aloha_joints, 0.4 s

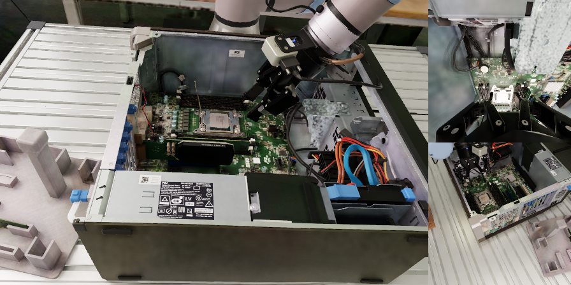R joints 94 -96 142 -136 -122 96, 321 13 75, 1 -54 -84, 100 0 2, 57. Camera 810 -105 492, -67 7 -73, 2 100 8
[1.645, -1.672, 2.487, -2.381, -2.129, 1.667, 0.65]

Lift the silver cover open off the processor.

[1.468, -1.744, 2.529, -2.438, -1.973, 1.470, 0.76]
